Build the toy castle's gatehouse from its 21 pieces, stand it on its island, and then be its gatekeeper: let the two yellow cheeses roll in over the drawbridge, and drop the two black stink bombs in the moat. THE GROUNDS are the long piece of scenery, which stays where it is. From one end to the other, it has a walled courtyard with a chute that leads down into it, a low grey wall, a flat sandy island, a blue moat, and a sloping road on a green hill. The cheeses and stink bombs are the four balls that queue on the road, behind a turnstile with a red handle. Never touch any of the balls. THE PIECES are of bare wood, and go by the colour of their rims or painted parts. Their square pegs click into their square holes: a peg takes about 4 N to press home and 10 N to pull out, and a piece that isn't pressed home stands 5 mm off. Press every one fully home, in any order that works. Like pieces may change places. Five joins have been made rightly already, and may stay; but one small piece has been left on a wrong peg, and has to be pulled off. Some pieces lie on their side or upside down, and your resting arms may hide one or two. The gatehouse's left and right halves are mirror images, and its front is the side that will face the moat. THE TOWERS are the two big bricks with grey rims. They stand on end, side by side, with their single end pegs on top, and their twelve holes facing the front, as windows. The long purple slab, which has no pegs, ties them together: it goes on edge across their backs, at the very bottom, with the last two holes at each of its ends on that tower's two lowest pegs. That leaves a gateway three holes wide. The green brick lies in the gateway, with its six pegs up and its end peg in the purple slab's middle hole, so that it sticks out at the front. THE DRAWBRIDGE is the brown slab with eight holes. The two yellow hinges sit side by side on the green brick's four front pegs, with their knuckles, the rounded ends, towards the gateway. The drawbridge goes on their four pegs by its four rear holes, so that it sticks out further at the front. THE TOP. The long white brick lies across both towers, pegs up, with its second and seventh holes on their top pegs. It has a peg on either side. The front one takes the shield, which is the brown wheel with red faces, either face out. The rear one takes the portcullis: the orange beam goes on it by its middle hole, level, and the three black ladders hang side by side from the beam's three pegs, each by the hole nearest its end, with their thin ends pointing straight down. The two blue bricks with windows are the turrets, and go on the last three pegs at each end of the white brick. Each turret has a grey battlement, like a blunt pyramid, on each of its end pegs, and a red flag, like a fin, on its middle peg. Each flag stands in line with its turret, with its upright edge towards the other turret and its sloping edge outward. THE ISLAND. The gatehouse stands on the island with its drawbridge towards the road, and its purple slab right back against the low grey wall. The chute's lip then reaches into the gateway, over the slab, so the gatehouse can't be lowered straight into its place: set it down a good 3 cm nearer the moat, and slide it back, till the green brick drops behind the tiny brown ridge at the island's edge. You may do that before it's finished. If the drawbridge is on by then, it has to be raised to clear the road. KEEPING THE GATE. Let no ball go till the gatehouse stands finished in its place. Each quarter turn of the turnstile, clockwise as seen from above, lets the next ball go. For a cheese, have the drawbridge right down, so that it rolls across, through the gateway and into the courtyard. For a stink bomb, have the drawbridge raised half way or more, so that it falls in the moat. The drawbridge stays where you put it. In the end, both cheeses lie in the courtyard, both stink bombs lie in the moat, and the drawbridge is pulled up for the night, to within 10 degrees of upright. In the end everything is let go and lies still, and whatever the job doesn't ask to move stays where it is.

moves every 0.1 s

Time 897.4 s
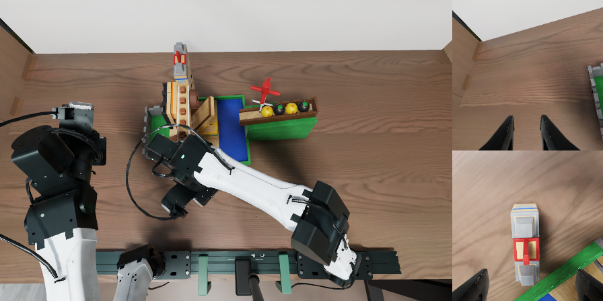C570 R477673291492600496423497564059 L416628317467549581590542511020

R511524508506497492500 L502511500498502499500
R512526505504497492500 L502511499498502499500
R513525503503498492500 L502508499
R511522501502498493500 L501504500
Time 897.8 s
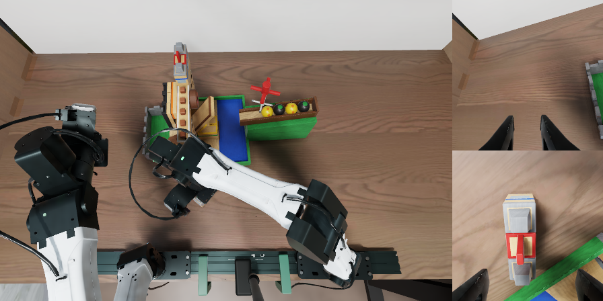C570 R477677293495600500422496562059 L416630317468550580590542510020

R510521499501498494500 L501503500
R509521498500498495500 L501503500
R509521498500498495500 L501503500
R509520497499499495500 L501503500
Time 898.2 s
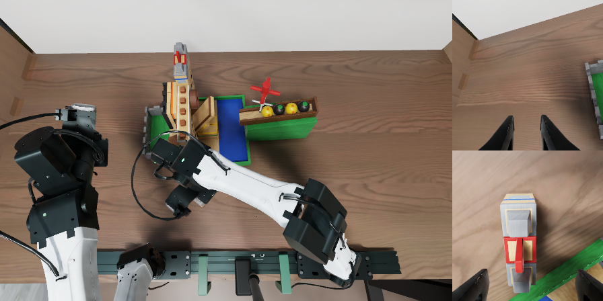C570 R478680293495600501422496562059 L416630317468550580590542509020

R509517497499499495500 L501503499
R509515497500499495500 L501502500
R508513498500499495500
R509513498500499495500
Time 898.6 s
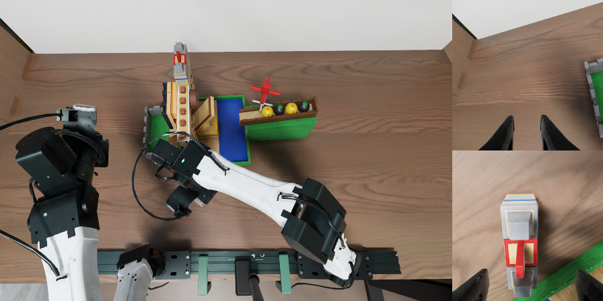C570 R478681294496600501422496562059 L417631317469551580591541509020

R508512497500499495500
R508512497500499495500
R508512497499499496500
R508512497499499496500
R508512497499499495500
R508512498500499495500
R508512498500499495500
R508510498500499496500
R508510497500499496500
R508510497500499496500
R508510497500499496500
R508510497500499496500
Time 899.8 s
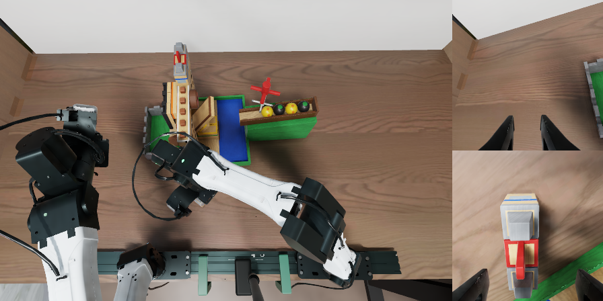C570 R478682293497600501422497562059 L417631317469551580591541509020

R508510497500499496500
R506507498500499497500
R503504499
R501503499
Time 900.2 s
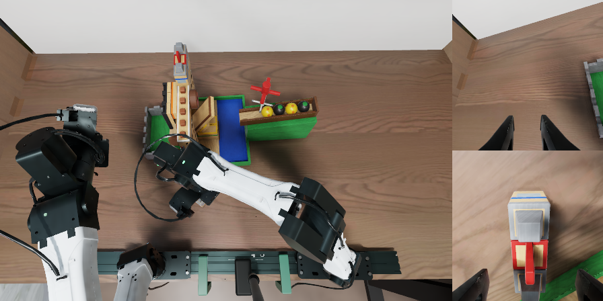C570 R480684293499600501422499562059 L417631317469551580591541509020

R501502499
R501502499
R501503499
R501502499
R501502499
R500512498
R500520498
R502520497
R503520496499499497500
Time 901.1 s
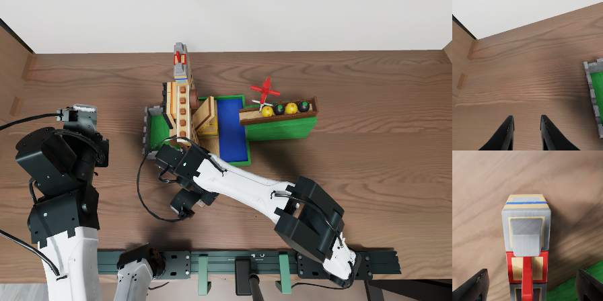C570 R479688293498600501422498562059 L417631317469551580591541509020

R501517497
R501516497
R501515497
R501513498
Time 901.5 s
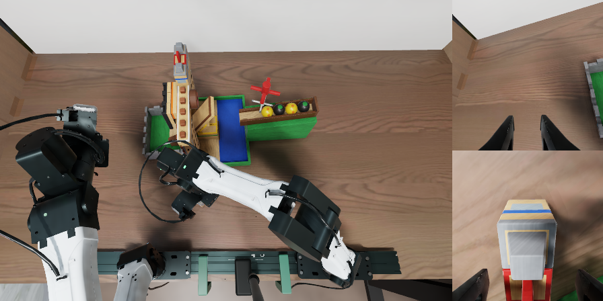C570 R479692293499600501421499562059 L417631317469551580591541509020

R501510498
R502510497
R502511497
R502512497
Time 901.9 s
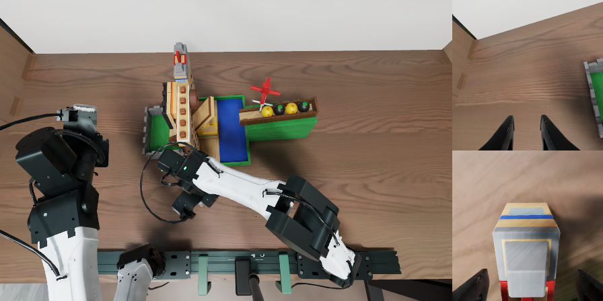C570 R479694293499600501421498562059 L417631317469551580591541509020

R502509498
R501506498
R501505498
R501504498
R501504498
R501504498
R501504498
R501504498
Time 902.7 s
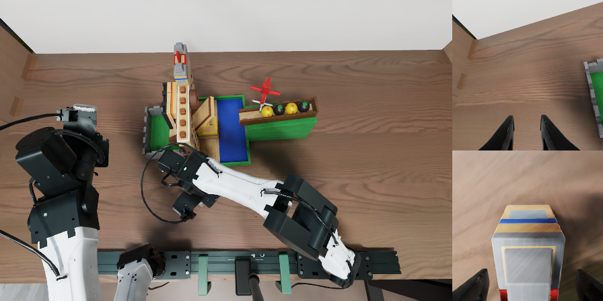C570 R480696293499600501421499562059 L417631317469551580591541509020

R501503498
R500502499
R500501499
hold
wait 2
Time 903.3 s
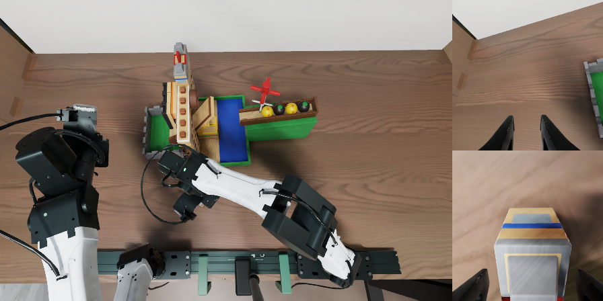C570 R480696293500600501421500561059 L417631317469551580591541509020

R500500500500500500460 L499495500
R500500500500500500460 L499490500
R500491500500500500480 L499481500
R500483500500500500488 L499470501
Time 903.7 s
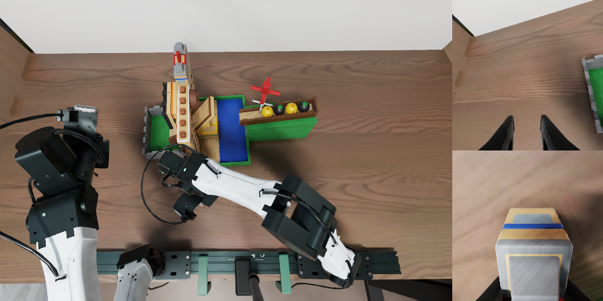C570 R480696292501600500421501561031 L417630317469553579591541508020

R498471501500500501488 L498464503
R495460503501500503488 L498467502
R489449507503500506490 L499478502
R488442507503500507490 L499485502
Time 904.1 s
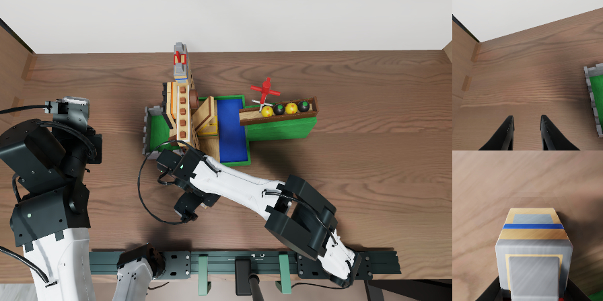C570 R482691291507600497421507561031 L417623317469551580591541509020

R481450505505505507490 L499489502
R473460503507510507490 L498490502
R475471498507517506490 L498489502
R481481496505523504490 L499489501
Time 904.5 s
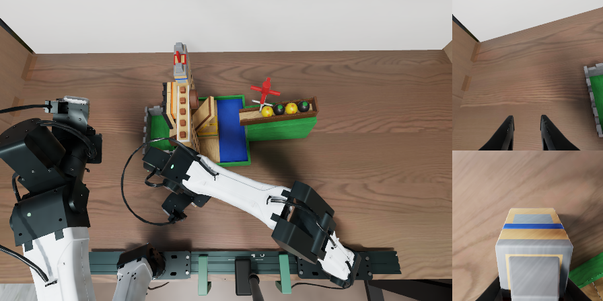C570 R476682290503600501426501567031 L417623317469552580591541508020

R488489496503528503490 L499489501
R490491498503531503490 L499489501
R491491498502531504490 L499489501
R490491497502531504490 L499489501
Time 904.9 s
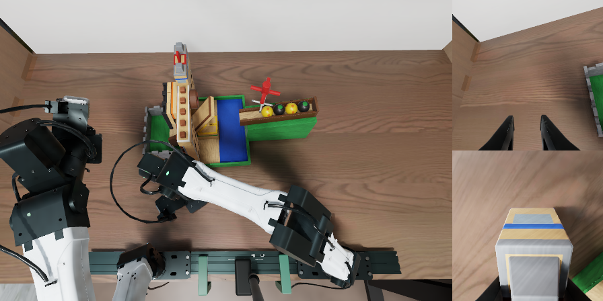C570 R475682288503600502445500584031 L417623317469552580591541508020

R492492497502531504490 L499489501
R492492496501532504490 L499491502
R493493496501532504490 L499495501
R494494496501532504490
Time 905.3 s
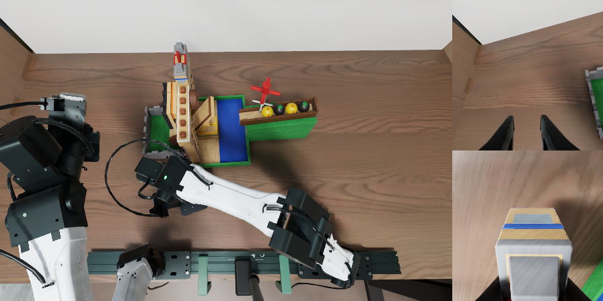C570 R474682286503600502471499596031 L417621317469551581591541509020

R496495496500531504490
R498496495500531504490
R499495495500531504490
R499493494500531504490
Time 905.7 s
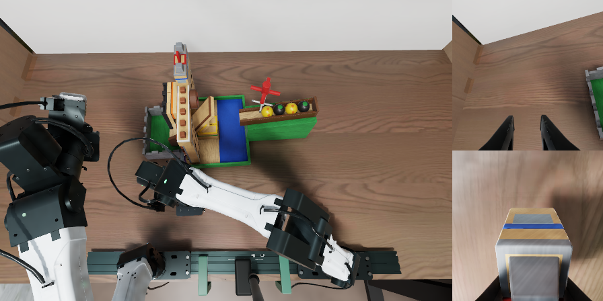C570 R474685285504600502498498600031 L417621317469551580591541509020

R499490494500531505490
R499489495500532505490
R499487496500532506490
R498485496500532507490
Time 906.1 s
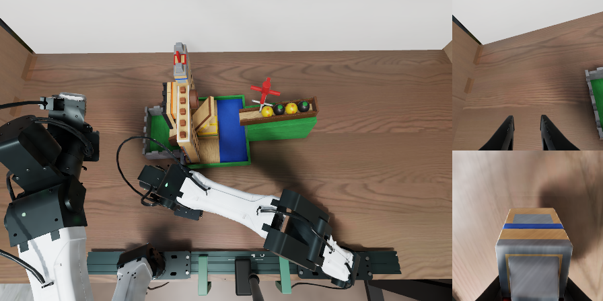C570 R475688284505600501526498597031 L417621317469551580591541509020

R499485495500531507490
R499484495500531507490
R500485496500531507490
R500486497500531507490
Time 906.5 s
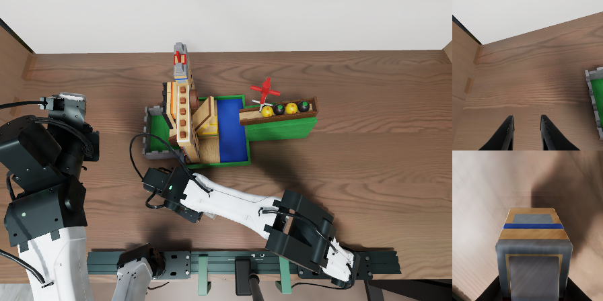C570 R477690282505600501551497586031 L417621317469551580591541509020

R502488498499531506490
R503489499499531506490
R506492501500530505490
R508493504500530505490
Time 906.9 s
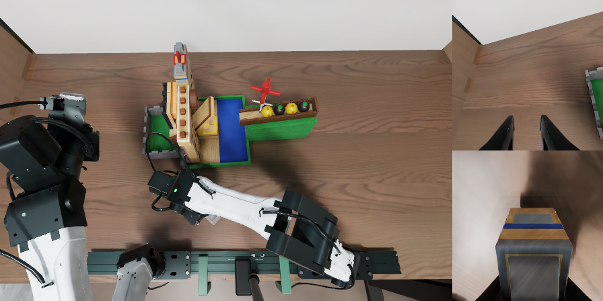C570 R480693281505600499572497570031 L417621317469551580591541509020

R507494505501524505490
R505494507501519505490
R502492508501514505490
R500490507501511505490
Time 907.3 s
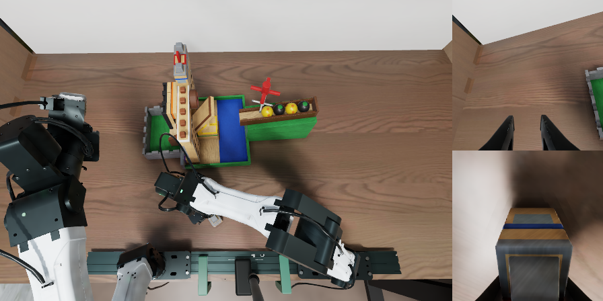C570 R482696281505600499581497558031 L417621317469551580591541509020

R501490507501508505490
R501493507501507504490
R501496507501506503490
R501498508501506503490
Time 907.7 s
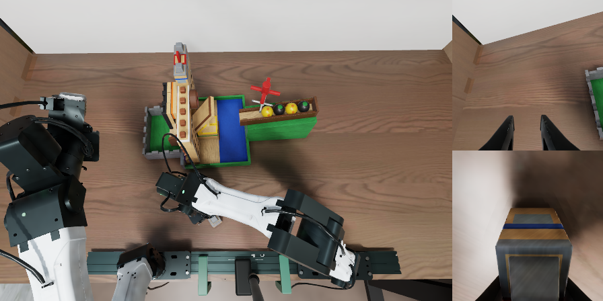C570 R482696281503600499583498556031 L417621317469551580591541509020

R501500508501505503490
R501500508501505502490
R501500508500505502490
R501500508500505502490
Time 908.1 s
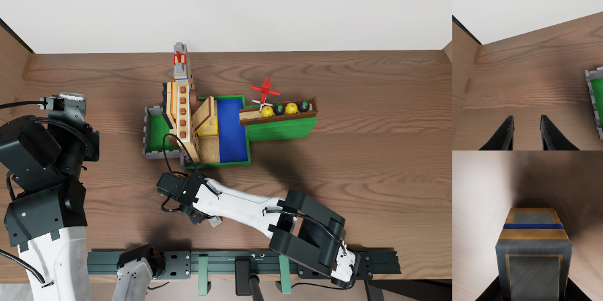C570 R482696281502600499583499556031 L417621317469551580591541509020

R501500508500505501490
R501500508501505501490
R501500508501505501490
R501500508501505501490
R501500508501505501490
R501499505500503501490
R500499502500501500490
R500499500
R500499501500500500527
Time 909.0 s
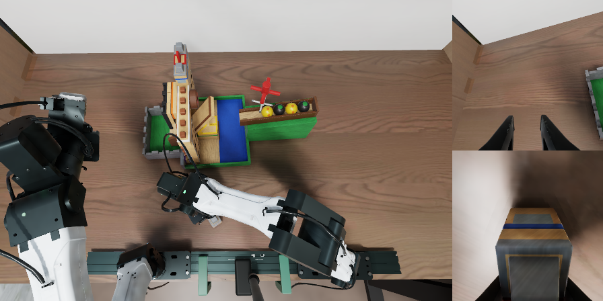C570 R482696281502600499583499556036 L417621317469551580591541509020

R500499502500501500527
R500499502500501500517
R500498502
R500498502
R500498503
R500498503
R500498502
R500498502
R500498502
R500498502
R500498502
R500498502
R500498502
R499498503
R499498503
R499498502
R498498502
R499498502
R499498502
R498498502
R499498502
R499498502
R498498502
R499498502
R499498502
R499498502
R499498502
R499498502
R498498502
R498498501
R498490501
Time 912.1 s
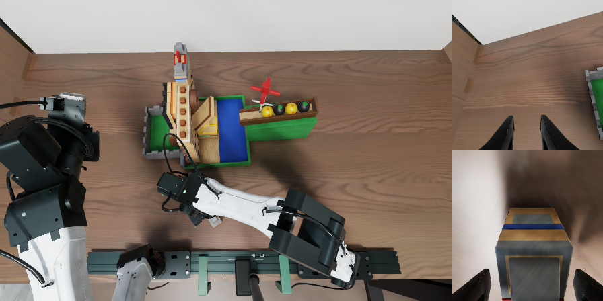C570 R482696281503600499583499556057 L417621317469551580591541509020

R498481502
R497467501501502503500
R494454501502504507500
R493456502503504508500
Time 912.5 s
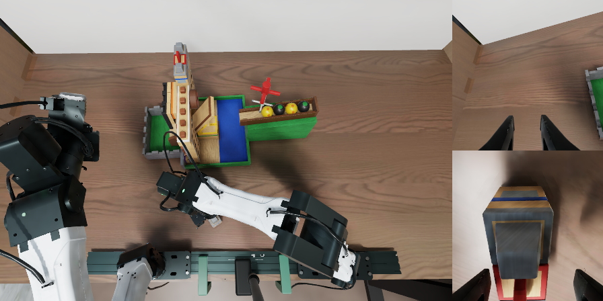C570 R485692279506600497583496555057 L417621317469551580591541509020

R497450504504504511500 L498500497499499502500
R505449505504504512500 L497500494498499503500
R514447505504504512500 L496500491497499504500
R514462503502503509500 L497498493499499504500
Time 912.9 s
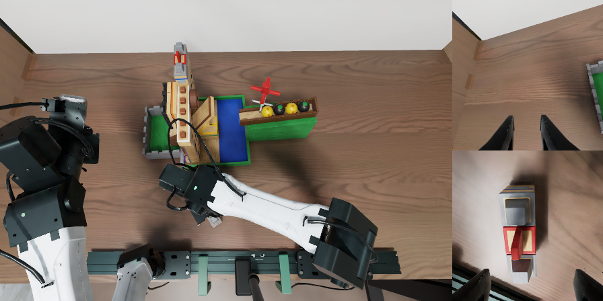C570 R486677281496600502585503553057 L416622316468553579590543508020

R520470501502501507500 L501500489498498504538
R527473500502500506500 L505504484496497503538
R533467501503498508500 L508509481493496503517
R523470502502498508500 L507507487495497502500
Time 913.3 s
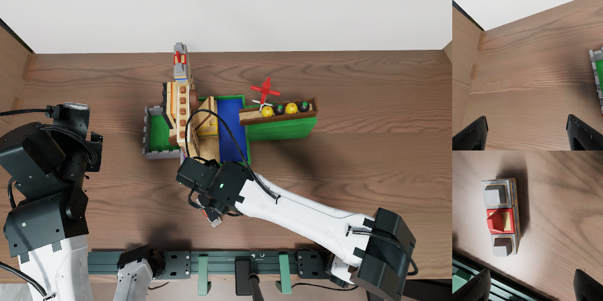C570 R494669282491599505586506551057 L417623311464556574588546508057

R525474500503496508500 L515513492496496497500
R531479498503495507500 L524519493495496492500
R538476498504495508500 L531525492494495488500
R525478499504496508500 L520518494497494491500
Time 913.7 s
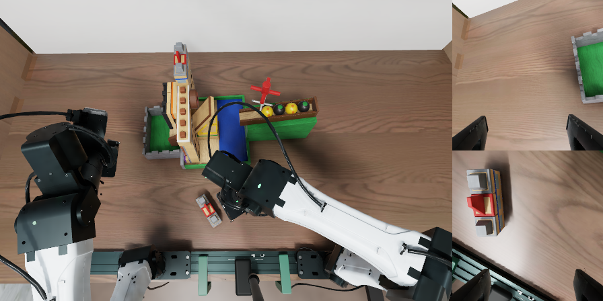C570 R504663283484598509584509553057 L425628309467564570591542504057

R527483496505495507500 L521519495497492490500
R533489494505494506500 L526524494496492489500
R540487495507494507500 L532528494495492487500
R526487497506494507500 L521522495497491490500
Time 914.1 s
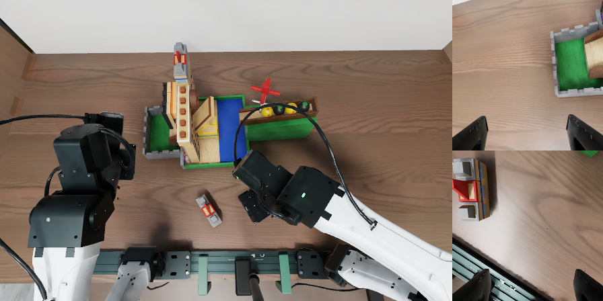C570 R516659282479597514583510555057 L434632307472569567594533506057

R526492495507494506500 L520524494496490490500
R532500492508494505500 L524527492494491490500
R540500491510494506500 L530530491494491489500
R527496494509494505500 L520524494496491492500
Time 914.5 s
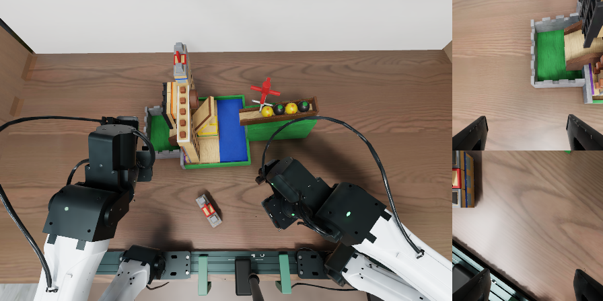C570 R527658281474594522581509558057 L442637306476575562597524508057

R525503494509494504500 L519523492496490493500
R529512493510495502500 L522525489495490493500
R537515491512496502500 L527528488495490493500
R523507495509496502500 L517522491497491495500
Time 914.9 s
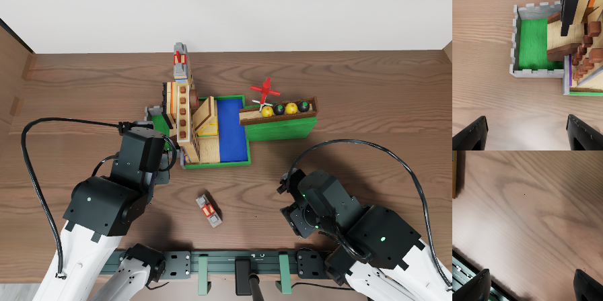C570 R538661278471590531580505560057 L451641304478579557598518512057

R520512497509498500500 L518523488497490495500
R523520498509500499500 L524527484495489495500
R523521497507501499500 L523525485496490496500
R517513501506503499500 L523526484498488496500
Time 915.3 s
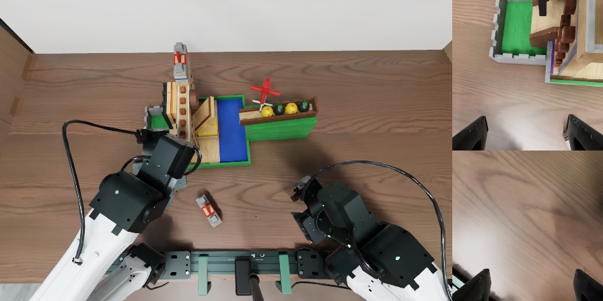C570 R545666277472588539581500559057 L459647300480583553598514516057

R512511504504504499500 L525528481498487496500
R509509503503504499500 L519524483499488497500
R506505502503503499500 L518524482500486497500
R503502502 L520525479501486498500
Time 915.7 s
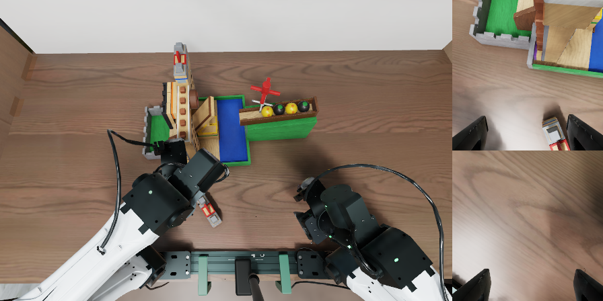C570 R547668278474588541583499556057 L469652295480585549597510523057

R502501502 L516524481501488498500
R502501502 L515525480502487498500
R501501501 L516526477503486498500
L513525479502488499500
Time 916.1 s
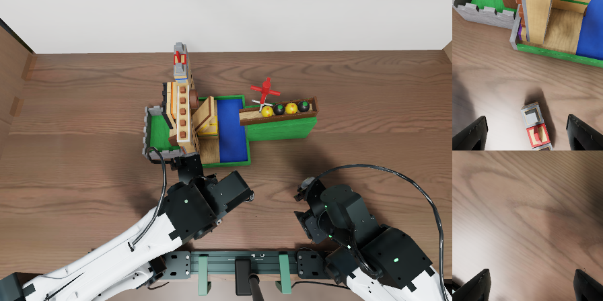C570 R547669278475588541583498556057 L477658289479585548595506530057

L511528479503486499500
L511530477503486499500
L510530477503487499500
L508533478503486498500
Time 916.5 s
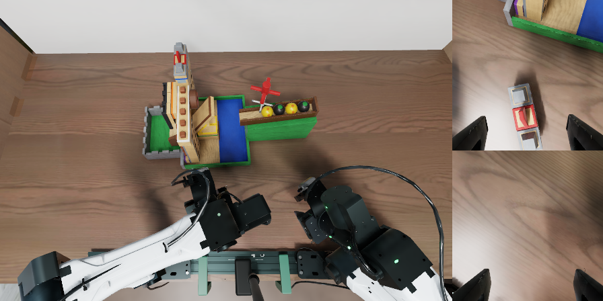C570 R547669278475587542583497555057 L483666283476585546592505539057

L506534478503486497500
L505535479502487498500
L500527483501490498500
L498525486500491498500
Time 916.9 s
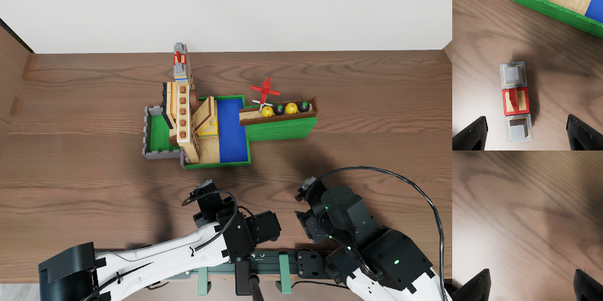C570 R548669278475587543584497555057 L487673278475585545588500548057

L496524488499492499500
L495525488498493501500
L494523488498495501500
L494520489498496501500
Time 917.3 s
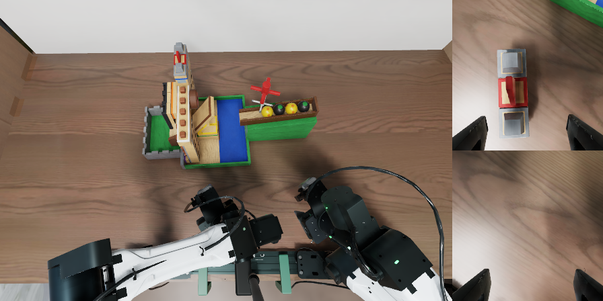C570 R548669278475587543584497555057 L488678276474587543585499553057

L493516491498497502500
L492515493499498502500
L490515495
L489516496499499503500
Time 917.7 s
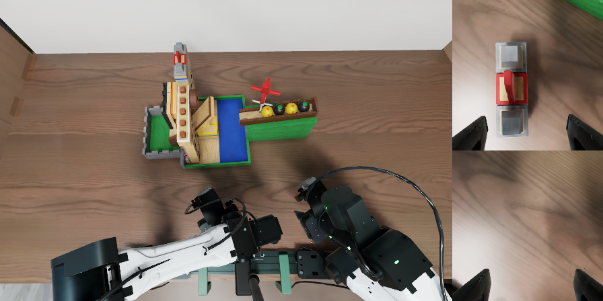C570 R547669278475587543584497555057 L489681276475587542584498555057

L488516497499499504500
L488514497499500504500
L488512497499500504500
L489510497499500503500
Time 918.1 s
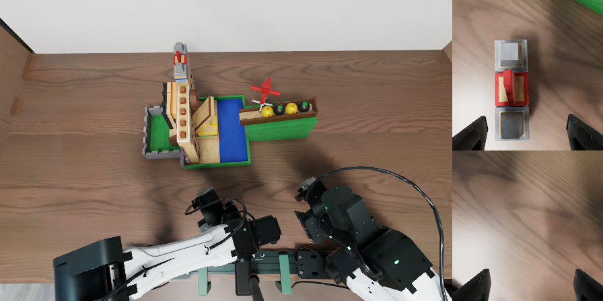C570 R547669278475587543584497555057 L489683276475587542584498555057

L489509497499500504500
L489508496499500504500
L489508496499500504500
L489508497499500504500
L489508497499500504500
L489508497499500504500
L489508497499500504500
L490508497499500504500
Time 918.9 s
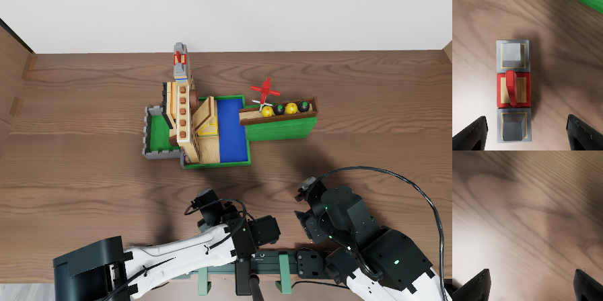C570 R547669278475587543584497555057 L488683275474587542584499555057

L492506497
L495504498
L496503499
L496503499
L496503499
L496503499
L496503499
L496502499
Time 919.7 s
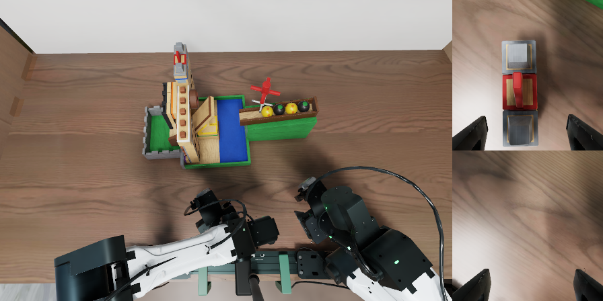C570 R547669278475587543584497555057 L487684275473587541584500555057

L496502499
L498502499
L498502499
L498502499
L498501499
L498501499
L498501499
L495511503
L492518505
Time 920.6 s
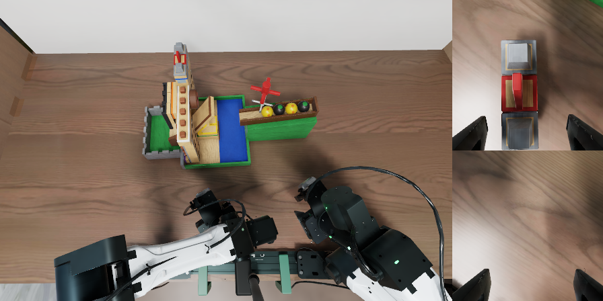C570 R547669278475587543584497555057 L486686276473587541583499556057

L489517505
L490514504
L493513505
L493512505
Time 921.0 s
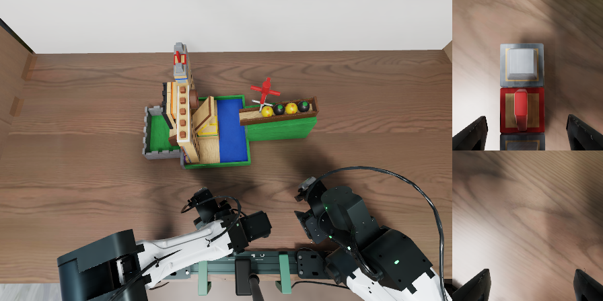C570 R547669278475587543584497555057 L484691277473587541583499556057

L492510505
L493508504
L494506503
L495506503
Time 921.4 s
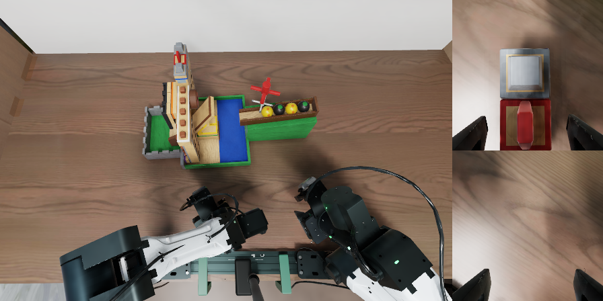C570 R547669278475587543584497555057 L483694278473587540583500556057

L495507504
L495507504
L495505503
L496502502
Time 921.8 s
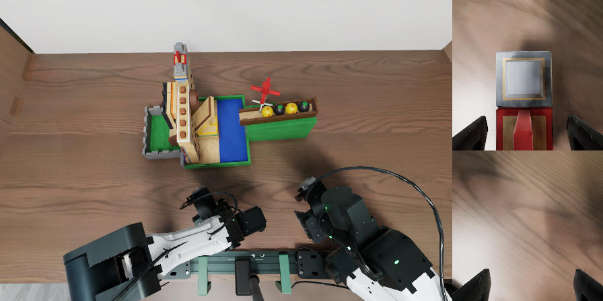C570 R547669278475587543584497555057 L483696279473588540583500556057

L496500502
L497500502
L497500501
L497500501
L497500501
L497500501
L497500501
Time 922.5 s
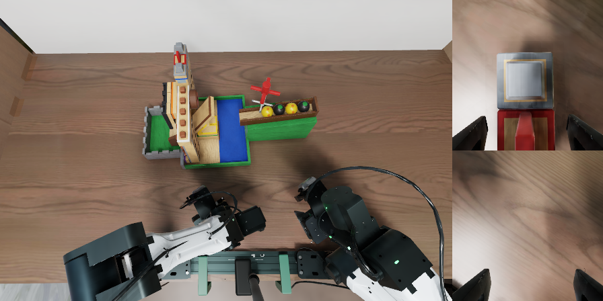C570 R547669278475587543584497555057 L482696279472587540583501555057

L497500502
L499500502
L500499501
hold
